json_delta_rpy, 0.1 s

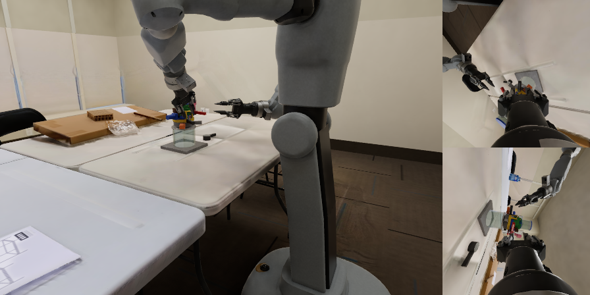R 424 -120 169, 69 72 8, -20 9 98, 32. L 437 67 164, 23 -62 -75, 41 76 -50, 34. Camera -246 975 371, 49 -82 -29, -86 -51 0

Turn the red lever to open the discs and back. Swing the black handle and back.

{"right": {"position": {"x": -1.3, "y": 1.6, "z": -0.9}, "rotation": {"roll": 0.2, "pitch": 0.3, "yaw": 0.1}}}
